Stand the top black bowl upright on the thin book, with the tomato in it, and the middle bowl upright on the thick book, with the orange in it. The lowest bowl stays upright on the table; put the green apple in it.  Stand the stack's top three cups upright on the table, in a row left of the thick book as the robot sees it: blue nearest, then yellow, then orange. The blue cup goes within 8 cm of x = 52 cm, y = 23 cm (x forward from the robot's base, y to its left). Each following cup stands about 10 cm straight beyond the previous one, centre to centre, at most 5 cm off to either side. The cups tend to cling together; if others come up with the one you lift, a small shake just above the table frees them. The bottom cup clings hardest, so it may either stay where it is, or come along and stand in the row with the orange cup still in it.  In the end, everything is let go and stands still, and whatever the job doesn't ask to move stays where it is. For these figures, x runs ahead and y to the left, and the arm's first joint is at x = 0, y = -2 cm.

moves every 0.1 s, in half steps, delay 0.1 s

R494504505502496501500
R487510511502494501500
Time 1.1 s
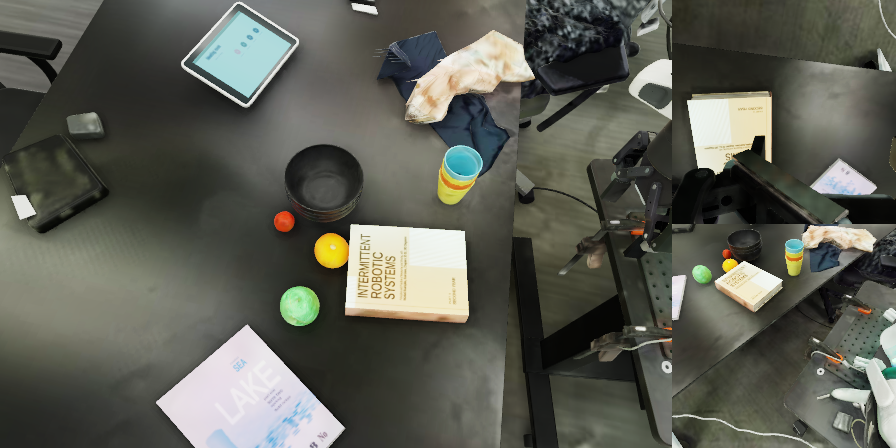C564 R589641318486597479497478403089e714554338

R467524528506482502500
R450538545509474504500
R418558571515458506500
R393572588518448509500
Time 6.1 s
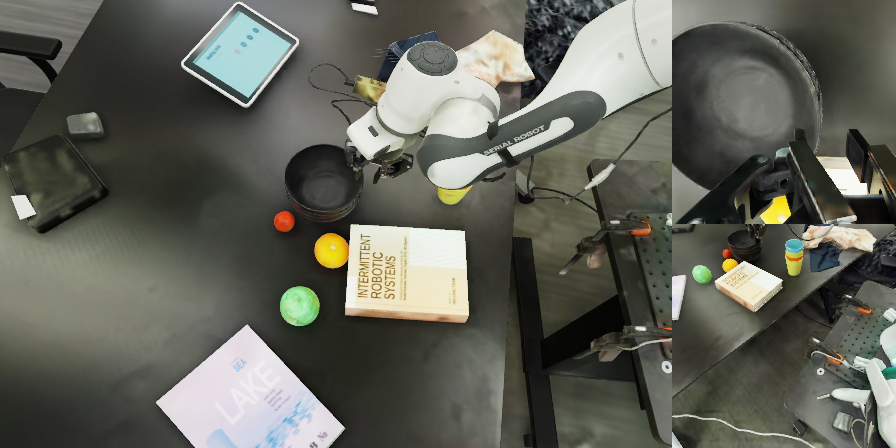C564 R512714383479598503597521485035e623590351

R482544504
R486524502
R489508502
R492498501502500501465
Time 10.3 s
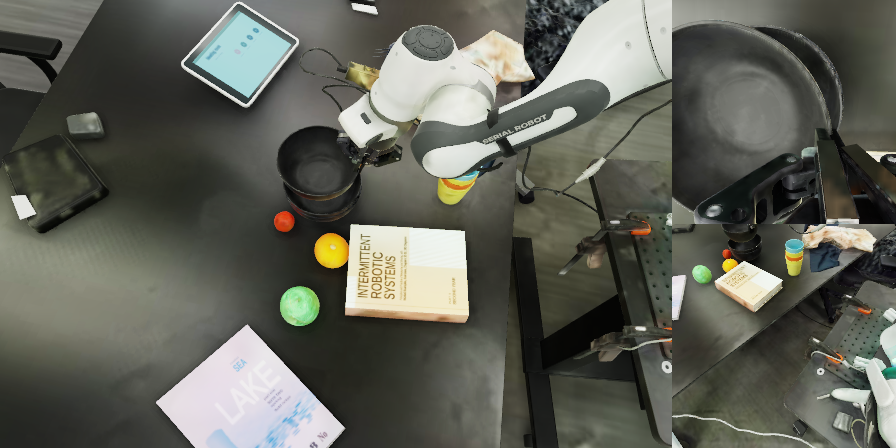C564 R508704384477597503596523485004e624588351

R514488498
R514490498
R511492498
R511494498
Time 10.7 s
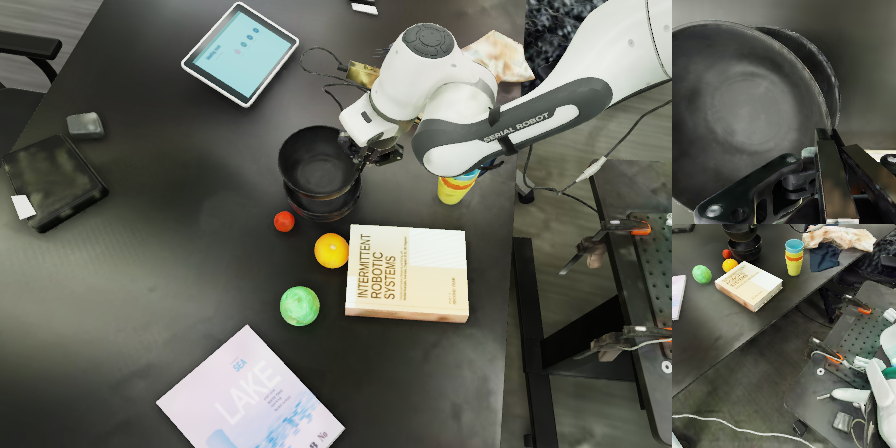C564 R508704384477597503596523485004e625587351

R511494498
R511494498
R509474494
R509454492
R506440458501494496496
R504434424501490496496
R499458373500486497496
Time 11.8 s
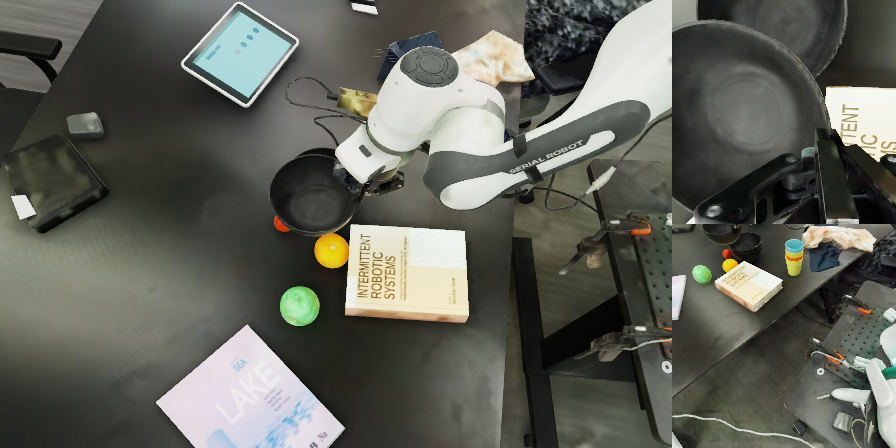C564 R507697354479598500598521497004e627582341

R488524327502478501496
R481524330502478504496
R477528329502478504496
R471532327501478506496
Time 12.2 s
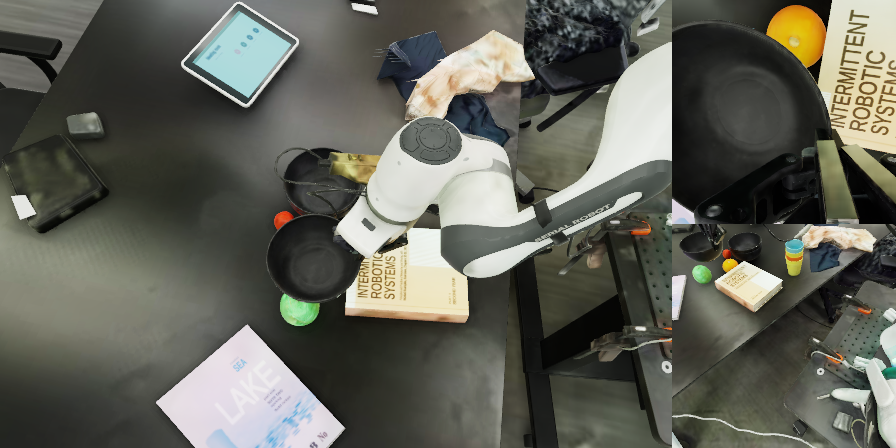C564 R507700327481598498598519509004e626584333

R464534327501480506496
R456536326501480506496
R453536324499478504496
R453538324499478504496
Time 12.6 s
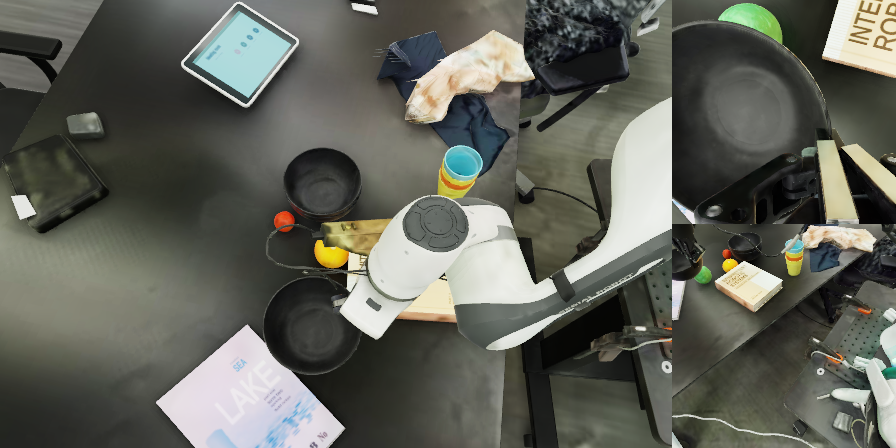C564 R506703300480598496596521520004e624588324

R454538322500478503496
R460560352502482501496
R463582378502486501496
R466596428500492500496
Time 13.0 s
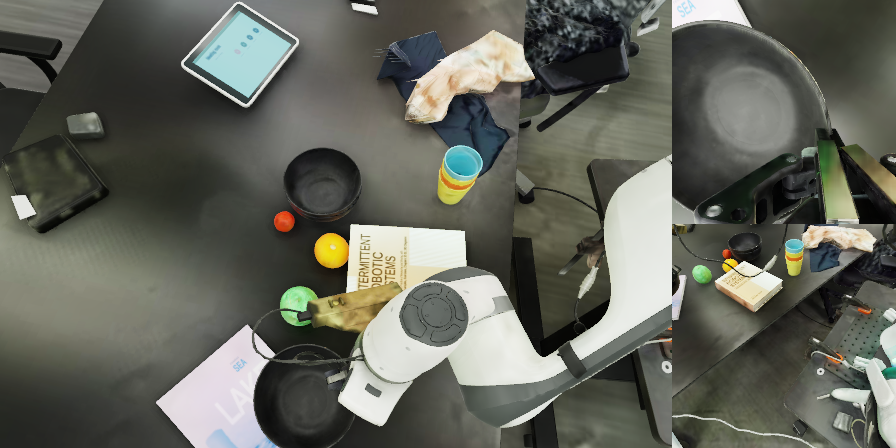C564 R504709275479598493593522530004e620598316

R469598465
R469580487
R470560493
R473534493
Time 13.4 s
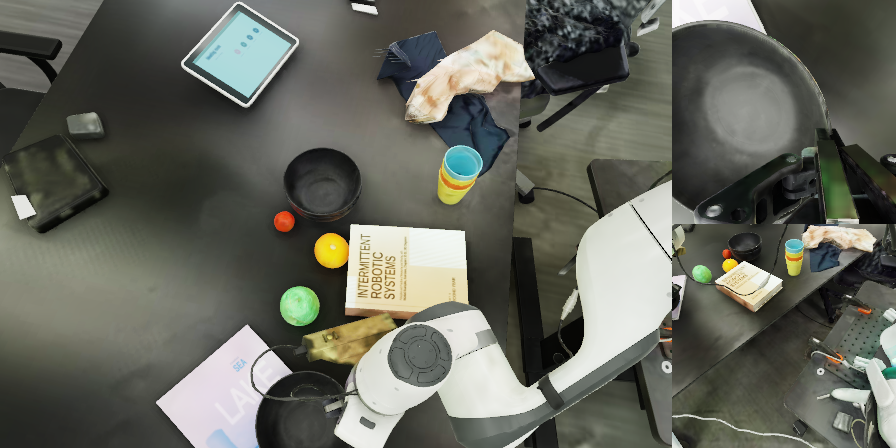C564 R503722272481598493593520532004e617607313

R476516492
R479508492
R480504493
R480506493
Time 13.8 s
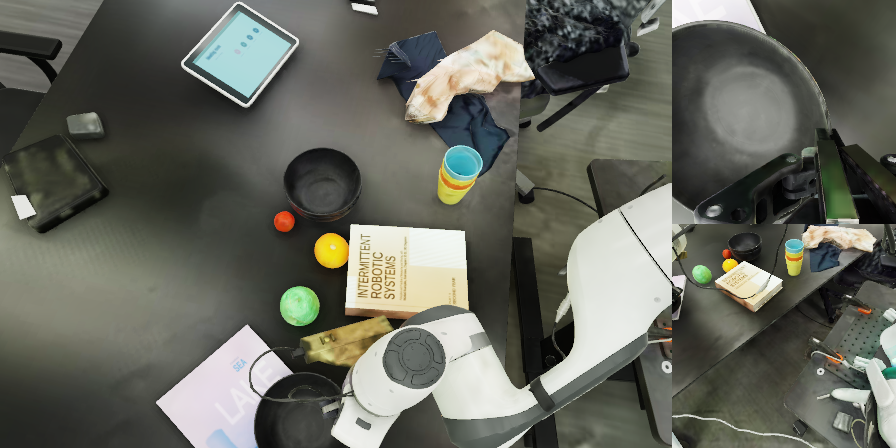C564 R502723271481598493593520531004e616610312

R483508493
R486508495
R489508494
R489508494
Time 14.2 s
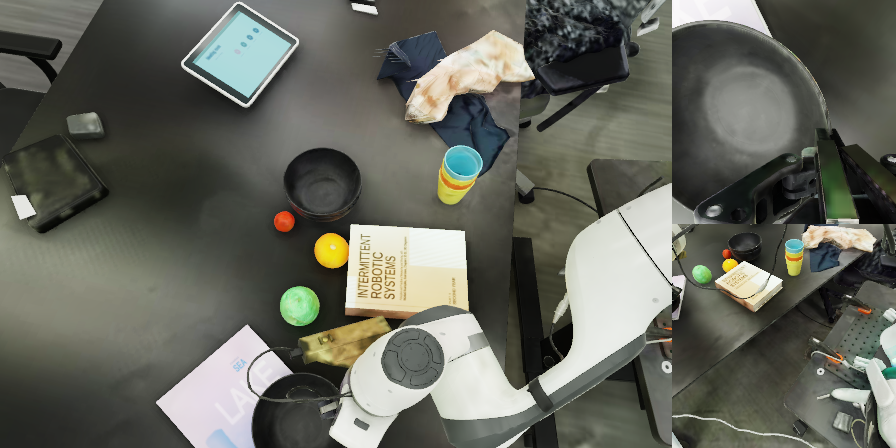C564 R501723271480598493593521531004e616611312

R489506494
R489506494
R491506496
R492508494
R492508494
R492508494
R492506494
R491506496
R491506496
R492506494
R492506494
R492506494
R492506494
R492506494
R494506495
R494506495
R495504496
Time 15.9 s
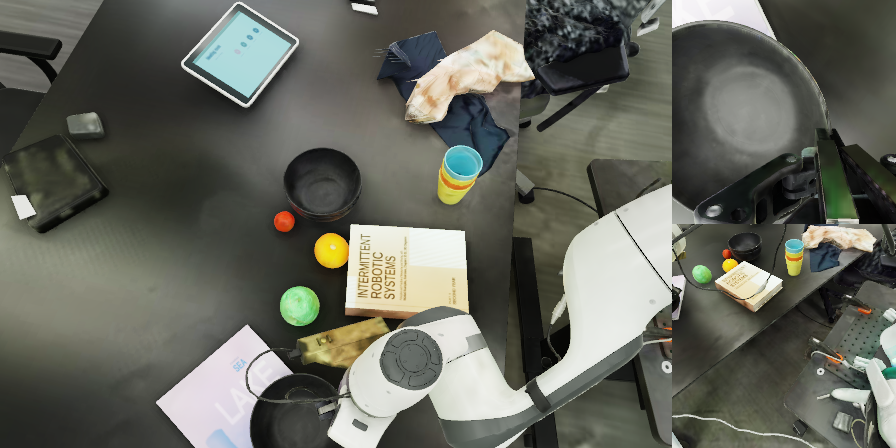C564 R500724271480598493593521532004e616612312

R497500498
R498498499500500500531
R500498497500500500531
R500498497500500500530
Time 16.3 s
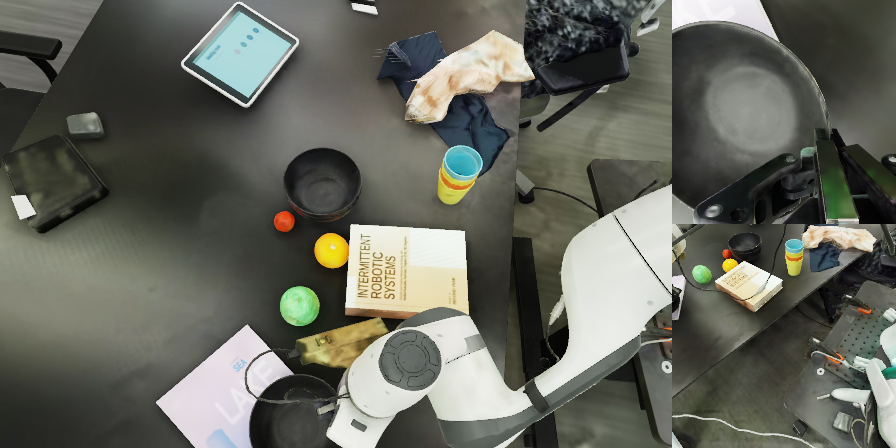C564 R500724271479598493592522531015e616612312

R503498500500500500520
R509482502501500498511
R513464502
R522452538501504498500
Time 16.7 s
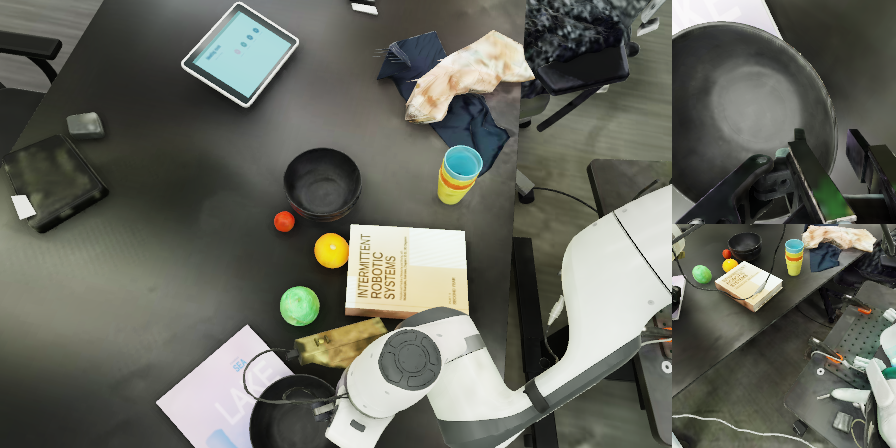C564 R499723271479597493592523532035e616611313

R530442574501510498500
R541448630501516498500
R549456673501520498500
R559464697500524497500
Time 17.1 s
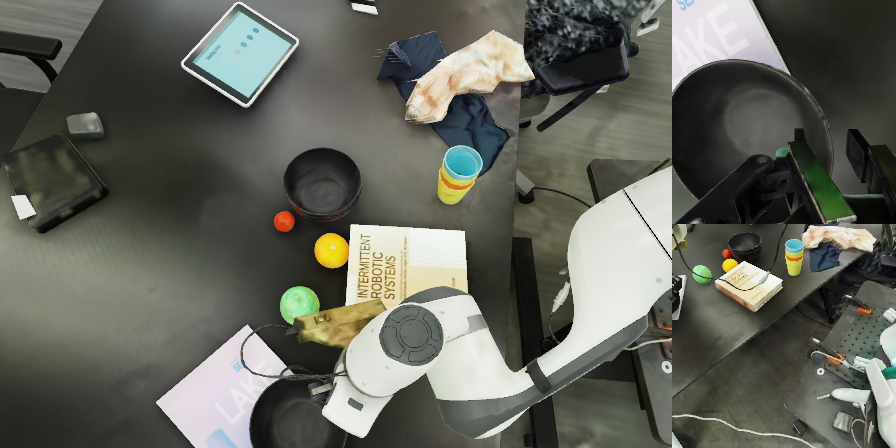C564 R498716283477597494594524526035e617604318

R567468703500524497500
R570468698500524497500
R572468689500522497500
R571466684498522499500
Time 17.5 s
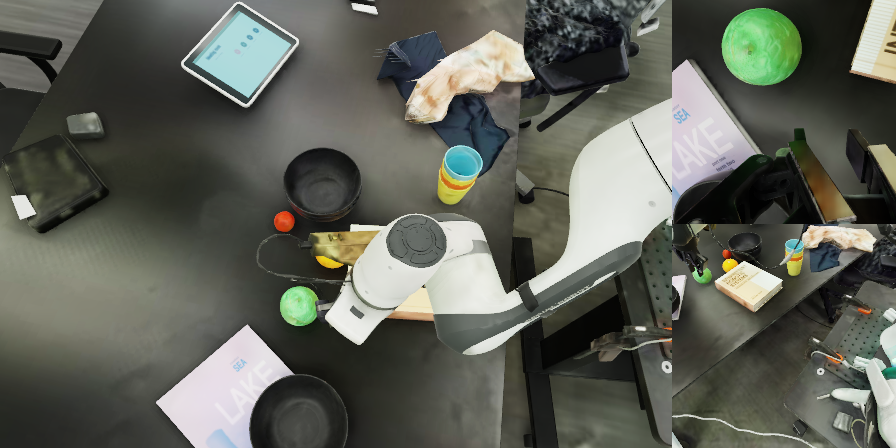C564 R501713315476597498596524513035e619594330

R568466681498522499500
R566468680496522499500
R564468679496522499500
R562468679496522499500
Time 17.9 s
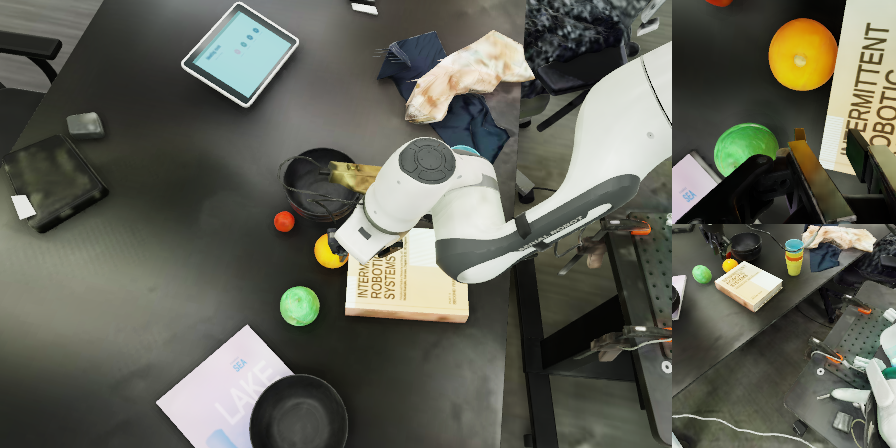C564 R505709344476597502597524501035e623588340

R560470678497522500500
R556472670496520502500
R553474661496520502500
R539506616494514501500
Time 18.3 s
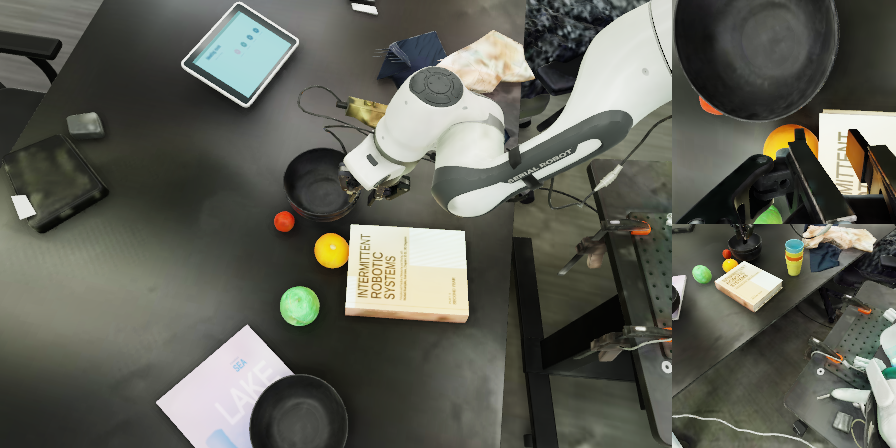C564 R510706374475597505596525489035e626586349

R525536573496510499500
R513550527496504499500
R500556500
R495542494
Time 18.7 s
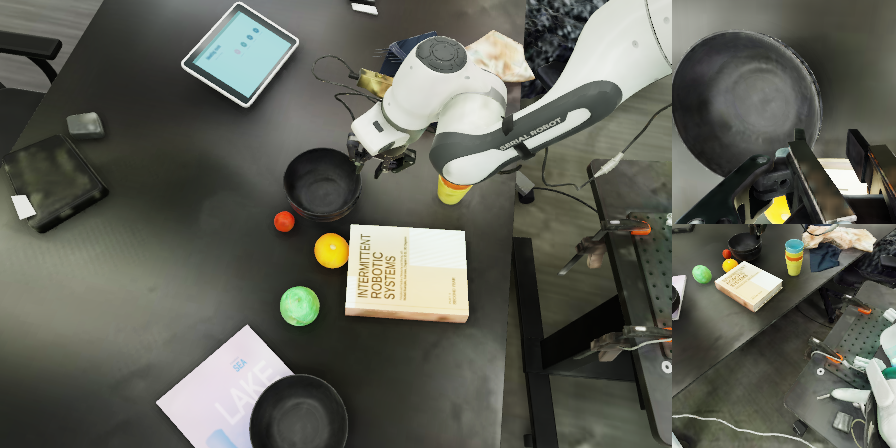C564 R513710384477597505596524485035e626587354

R494524495
R495510496
R498502496
R499502494
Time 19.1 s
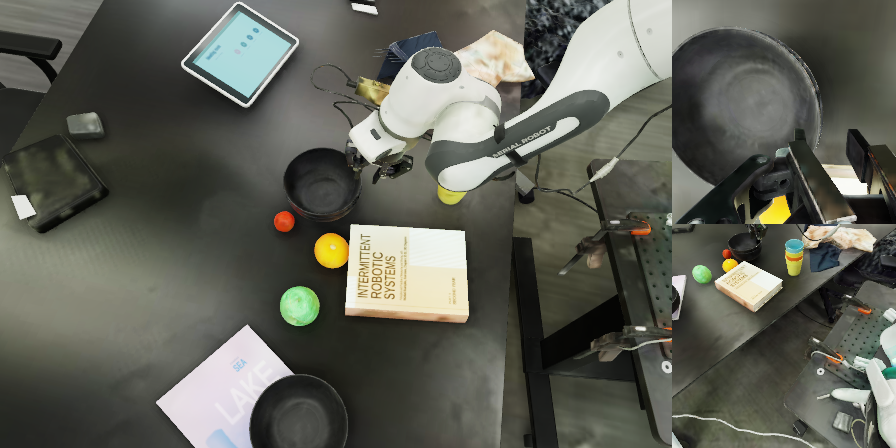C564 R512713384476597505596524485035e624589355

R502504494
R502504494
R504504495
R504504495
R504504495
R504504495
R504504495
R504504495
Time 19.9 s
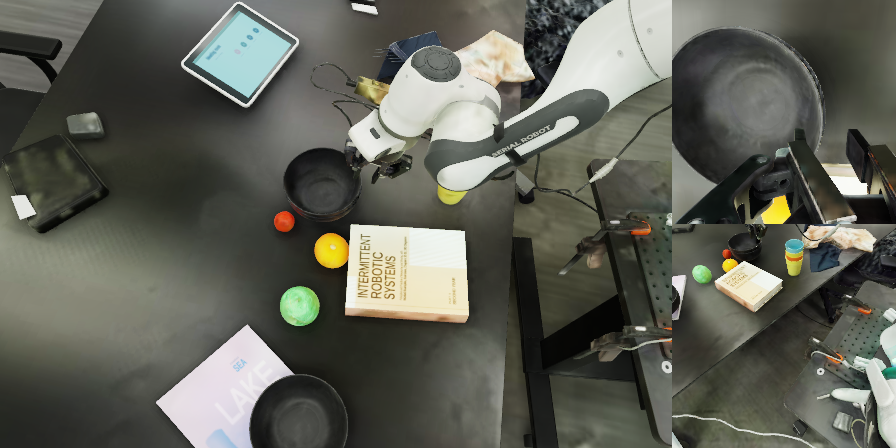C564 R512713383476597504596524485035e624589354

R504504498
R504504498
R504502501
R506500502
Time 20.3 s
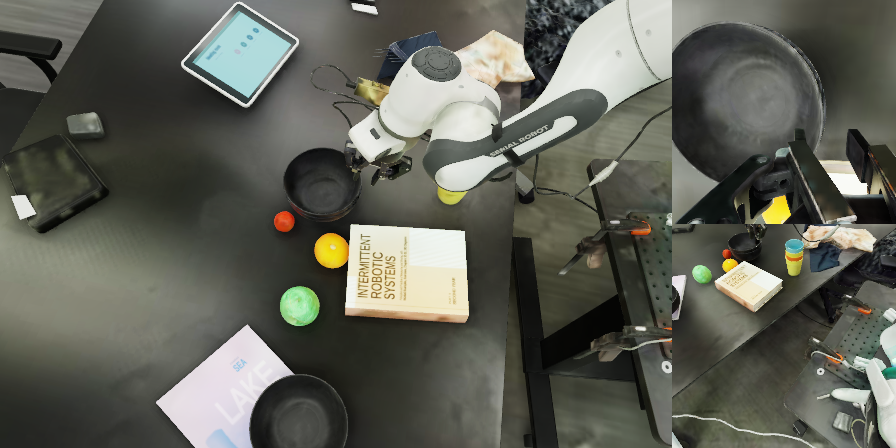C564 R512713383476597503596525485035e624590354

R506500502
R506500502
R506500502
R506500502
R506500502
R506498502
R504498501
R503498500
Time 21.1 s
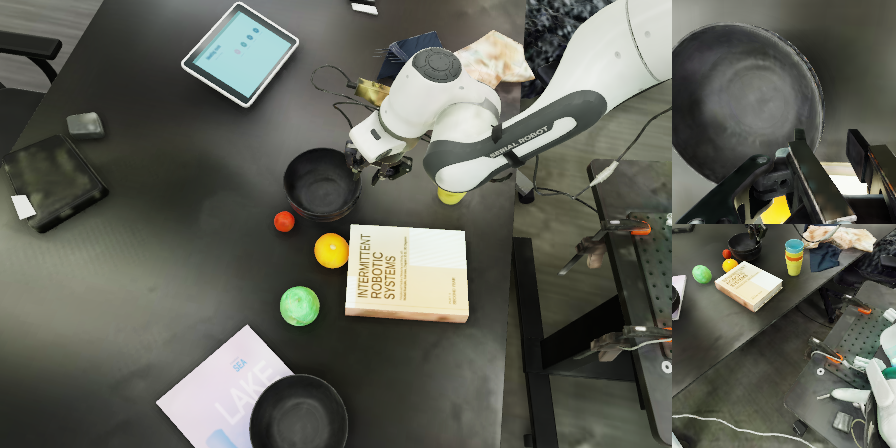C564 R512714383476597504596525485035e624590354

R503496500
R496512502
R492526504
R485544507
R478556506
R474552508
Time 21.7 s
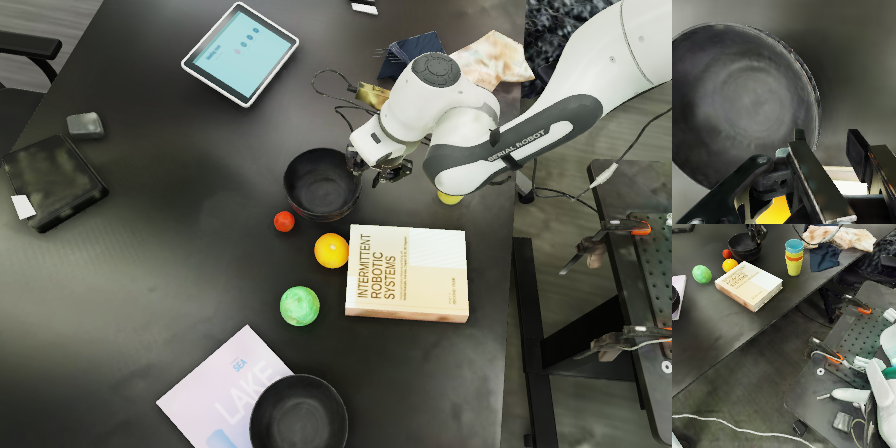C564 R512718383476597504596524485035e623592355

R472542507
R475524507
R479510505
R482500504500500503465
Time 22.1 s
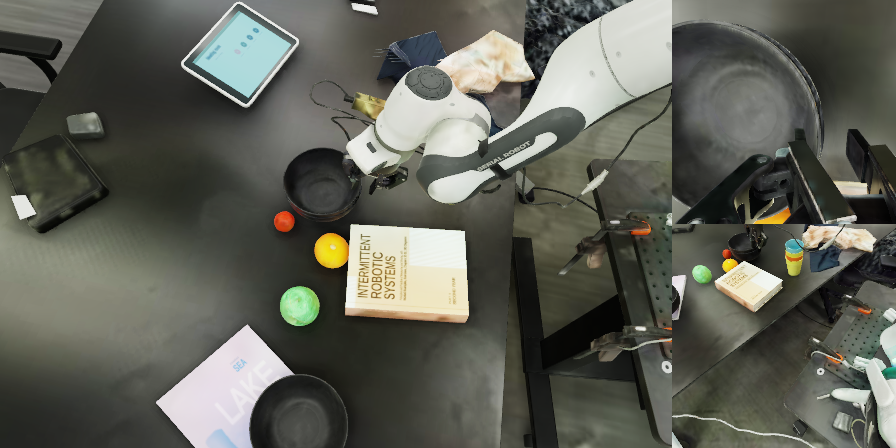C564 R511724383476597504596524485035e620596355

R485496504500500503465
R488498503502500501467
R490498503500500500477
R490498503500500500487
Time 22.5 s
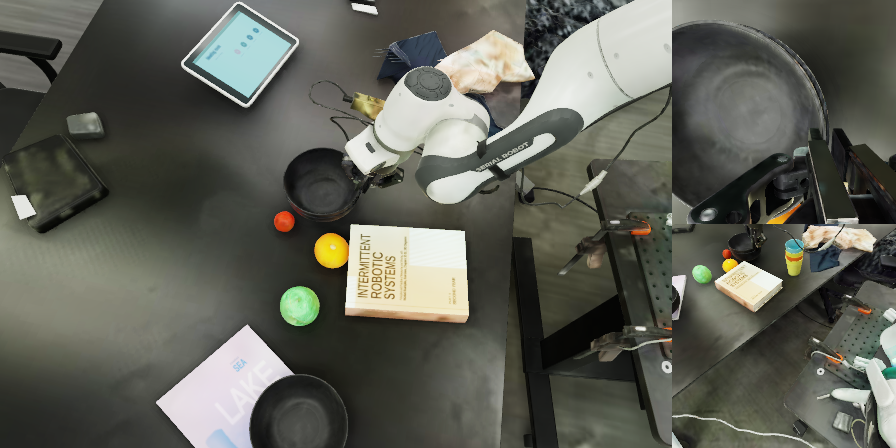C564 R510723384475597504596525485004e620597355

R490500503
R492500504
R492500504
R492500504
R492500504
R492500504
R492500504
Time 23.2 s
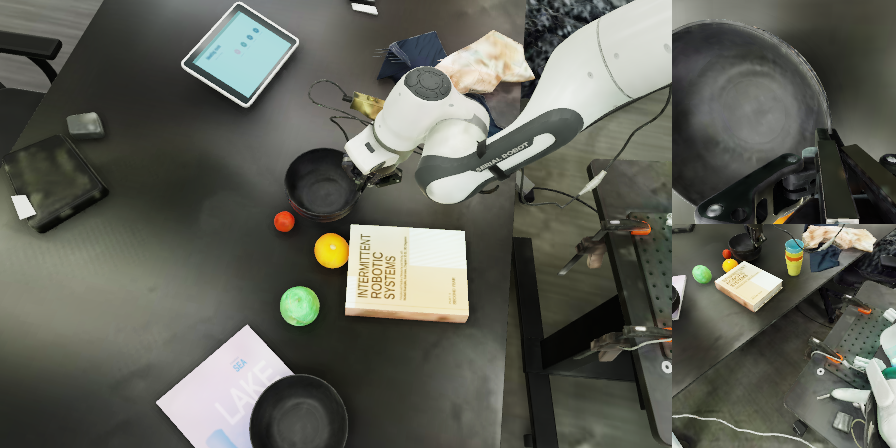C564 R510723384475597504596525485003e620597355

R501502506
R511502508
R520502510
R525502513
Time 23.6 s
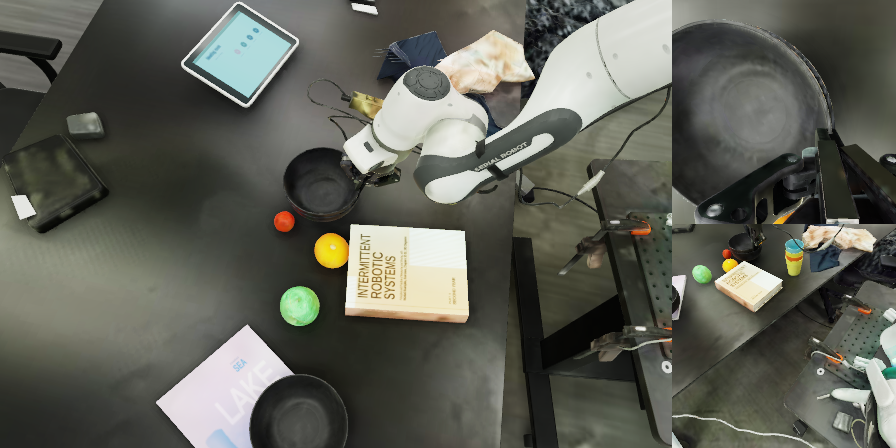C564 R509723384475597504596525485003e620597355

R526502512
R526502509
R524502505
R523502502
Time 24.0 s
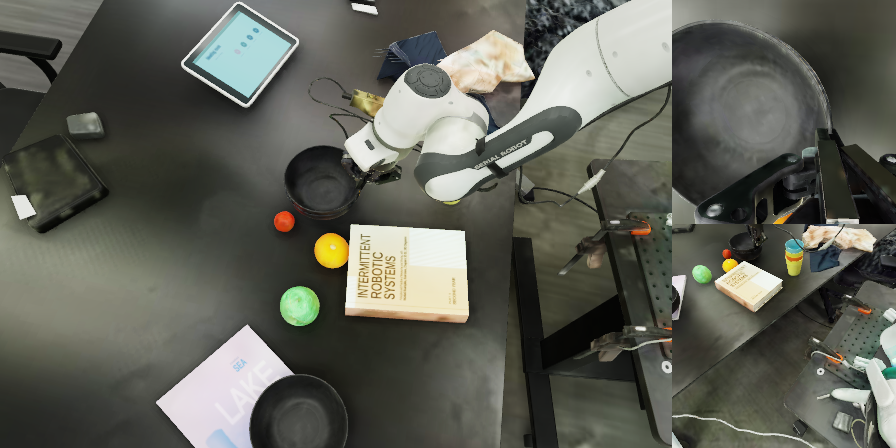C564 R510723385475597504596526485003e620597356

R522500501
R522500501
R522500501
R522500501
R522500501
R522484501
R520468500
R515436496
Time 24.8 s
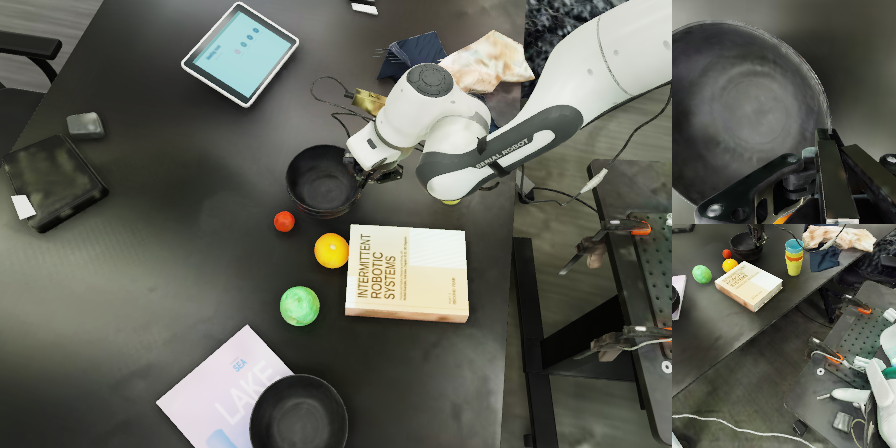C564 R511723386475597505596525485003e621596356

R509404494
R506398489
R507402488
R509430487
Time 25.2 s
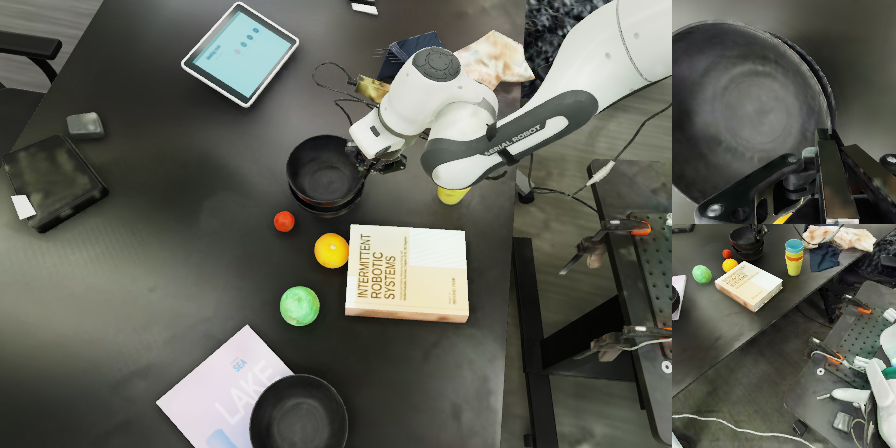C564 R511713387474596505595526485003e624591356

R509456487
R508476489
R506484489
R503486490
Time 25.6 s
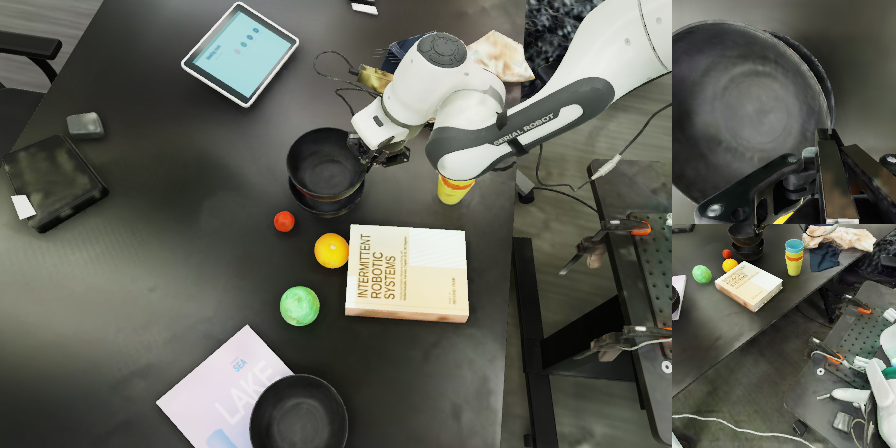C564 R512709387475597505595526485003e626587355

R500482490
R499482492
R499484494
R499484494
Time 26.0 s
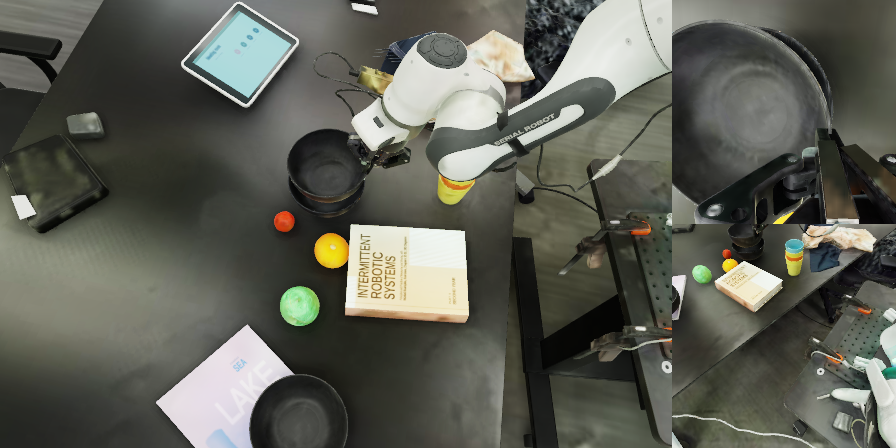C564 R512709386475597504595525485003e626587355

R499486494
R499486494
R500488497
R500490497
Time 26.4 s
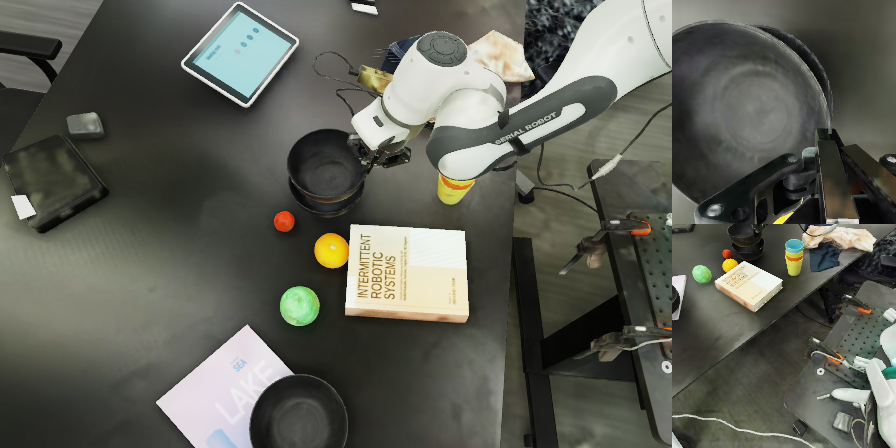C564 R512708386475597504596525485003e626587355

R500492497
R500492497
R500492497
R498492499
R500492500
R499496502
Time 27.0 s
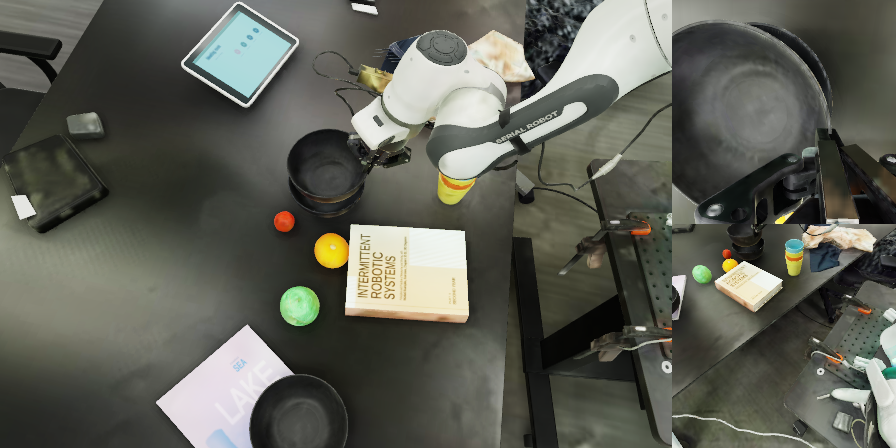C564 R512707385475597504596525485003e626586355

hold
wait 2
R503484492500504500497
R506466485500508500497
R528468446500526500497
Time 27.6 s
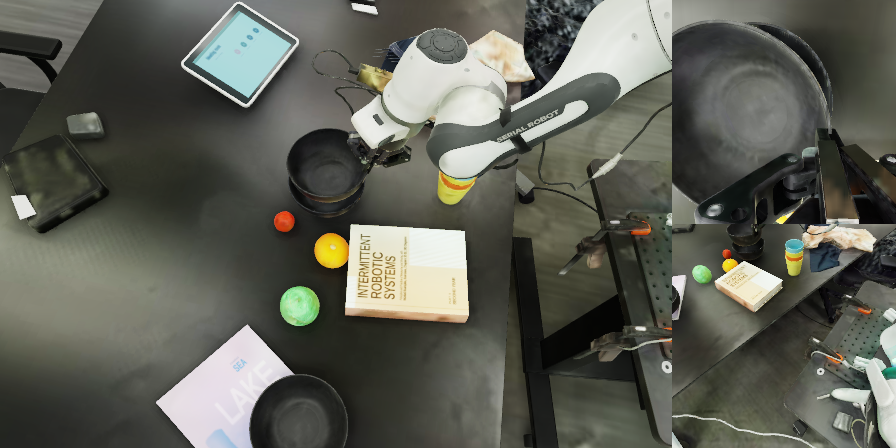C564 R512706385475597503596525484003e627585353

R548478408501544498497
R570494365504562498497
R583504340504574501497
R588506329505582504497
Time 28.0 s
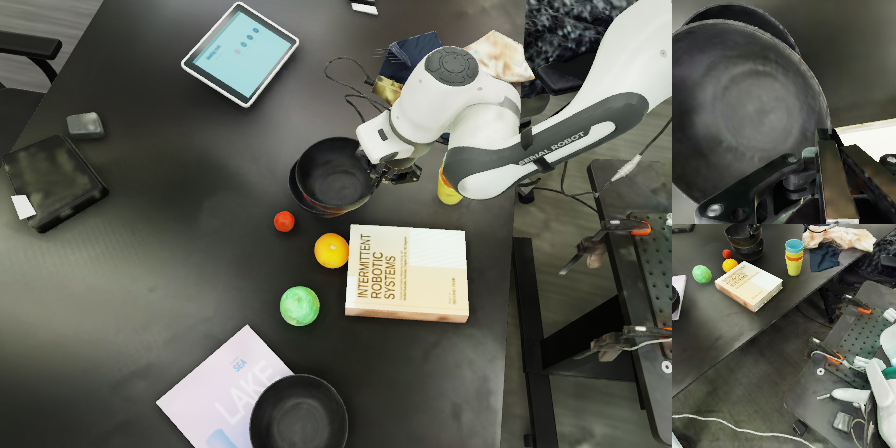C564 R520705368480598509589521460003e630579343

R590504330505584506497
R590502338504586508497
R589502342504586508497
R582504354505582506497
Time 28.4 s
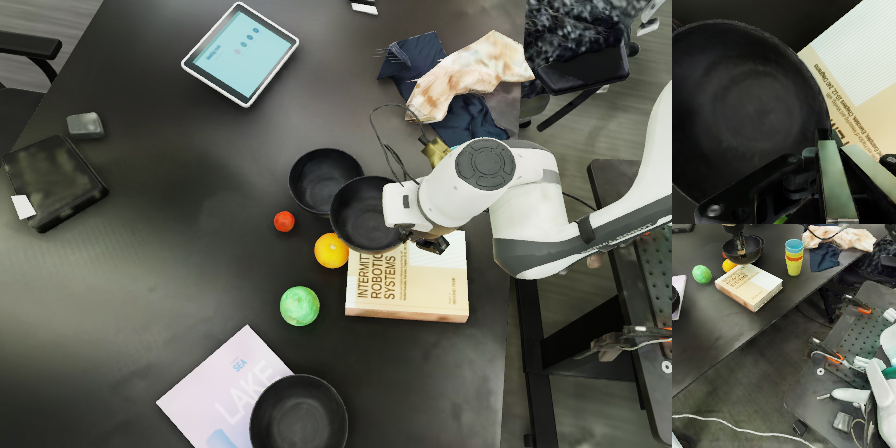C564 R533707340486597517565522427003e635574324

R577508365505578504497
R551526414505556504497
R526546457504536505497
R505550496504520505497
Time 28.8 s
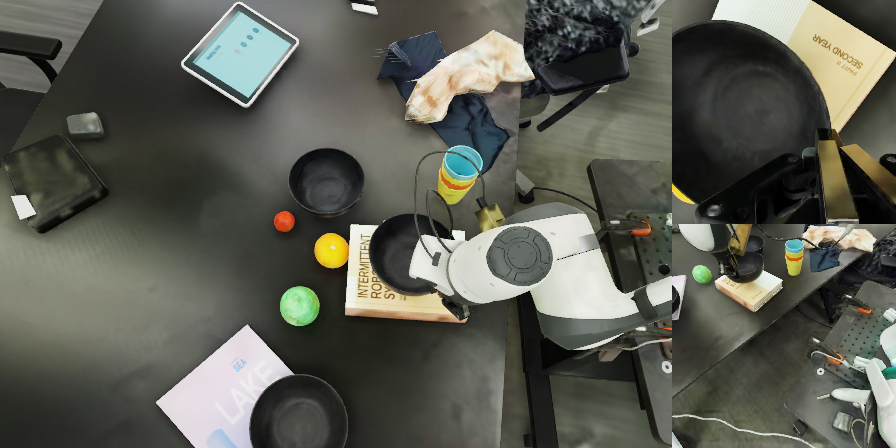C564 R544711320492597521540523411003e639573314

R491552516504512505497
R481538513502508507497
R475524507501506508497
R472514501501504508497
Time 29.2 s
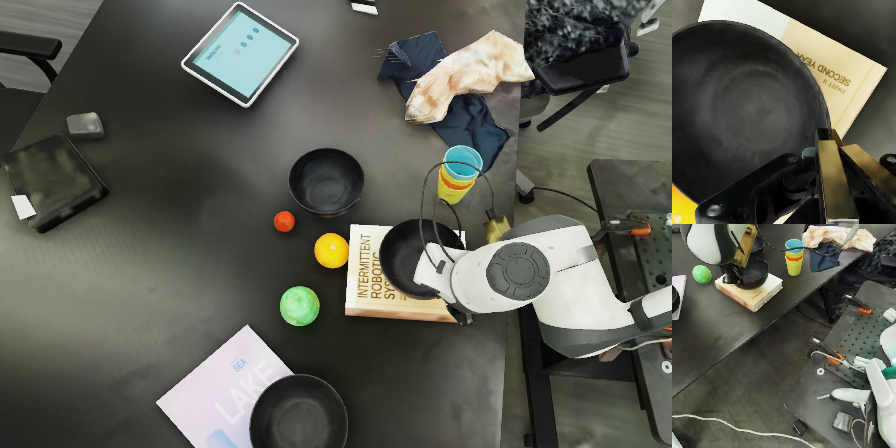C564 R547716322494597523537523410003e638575312

R472508501501504508497
R472508501501502508497
R472508501501502508497
R473508500501502508497
R472508501501502508497
R472508501501502508497
R473508500501502508497
R473508500501502508497
R472508501501502508497
R473508500501502508497
R473508500501502508497
R473508500501502508497
R473508500501502508497
R473508500501502508497
R476508499502502507497
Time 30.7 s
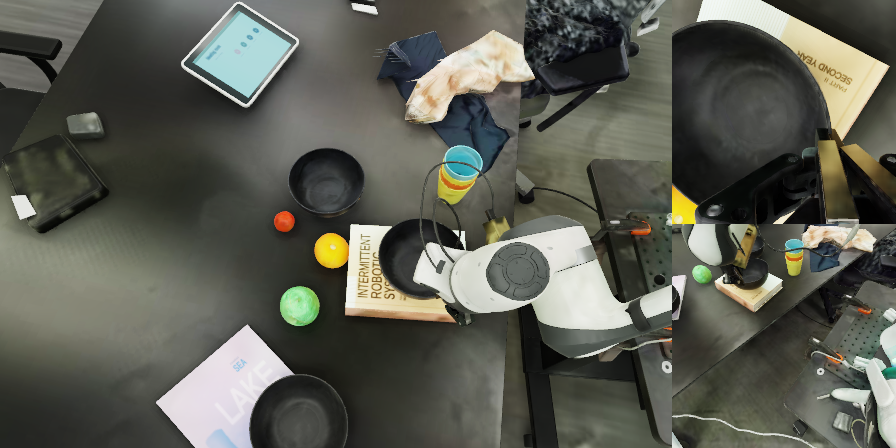C564 R546717322493597523536524410003e637576311

R481506499
R487504498
R491504498
R494502498
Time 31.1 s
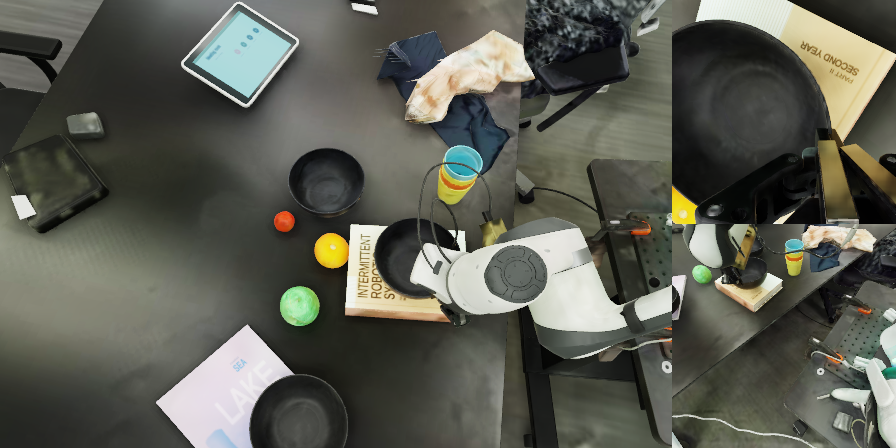C564 R544717322491597524535525410003e637577311

R496502499
R497502498
hold
R497500498499500502532
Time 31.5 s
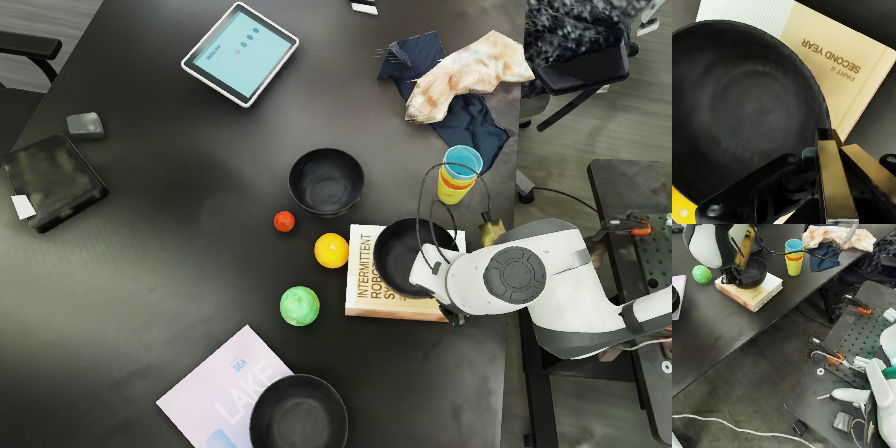C564 R544717322491597524535526410003e637577310

R497500498499500502532
R500498497500500500531
R501498498498500499521
R503482492498500499512
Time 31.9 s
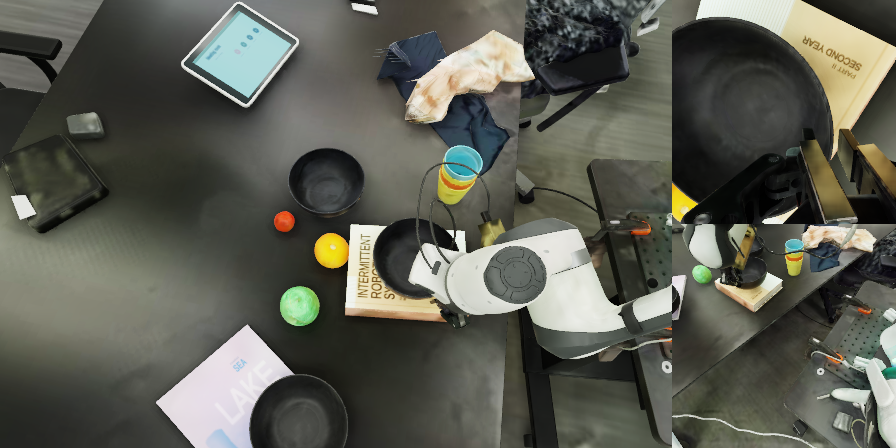C564 R543717322491597524535526410032e637577310

R506466489
R479454487495504504500
R457446488491508506500
R412454492482514511500
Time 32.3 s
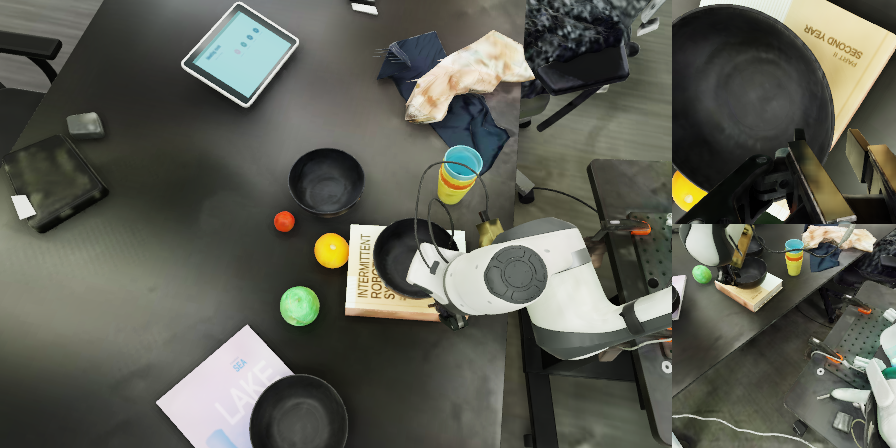C564 R539713321487597523534526409035e636577311

R378470497475520514500
R349486503471520516540
R331502507470520517540
R322514503470518520540
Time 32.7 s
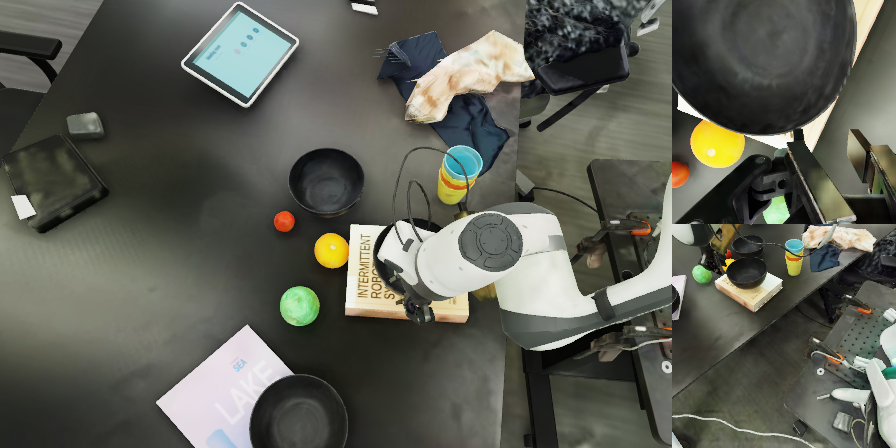C564 R519707321479597512520516403046e631582315

R317518499470518520540
R330526494473514520534
R343530491474512518525
R380548491482508511516
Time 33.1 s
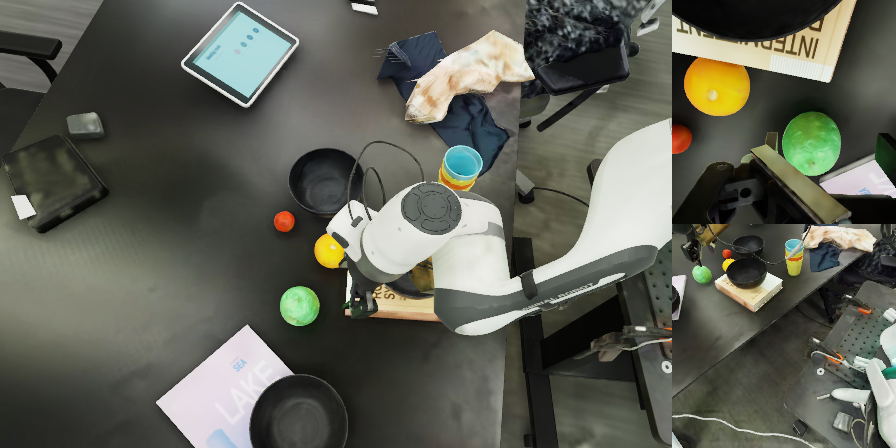C564 R496709322469595502509505401082e621594320

R408562490487504508507
R438560489493500502500
R457552488494498501500
R472530491
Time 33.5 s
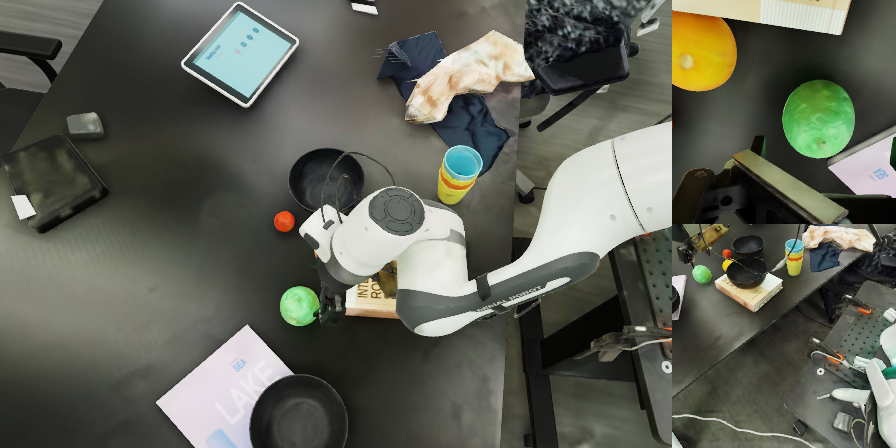C564 R486717321466594500507503400090e615607322

R480512493494500498500
R488500496494500498500
R492496497494500498500
R497496498492500497500
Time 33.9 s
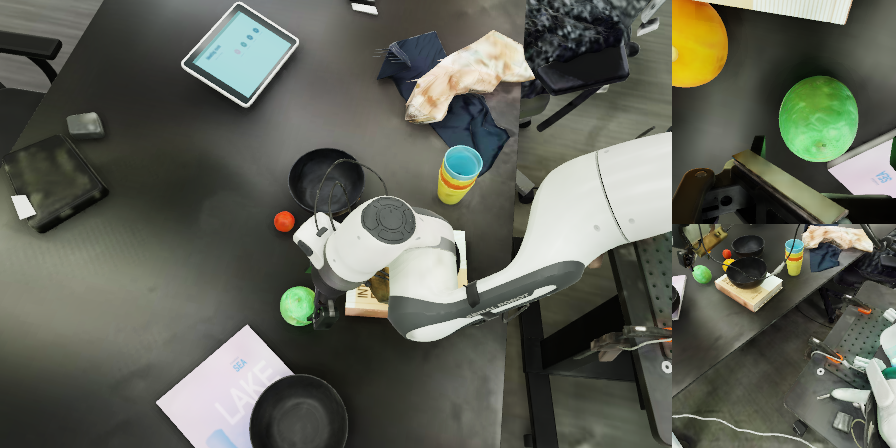C564 R484719321464593500508503400090e614611322

R500498497494500495500
R501500498494500495500
R501500498495500496500
R501500498495500496500
R501500498495500496500
R497512498495500496500
R492524497495500496500
R485546497495500496500
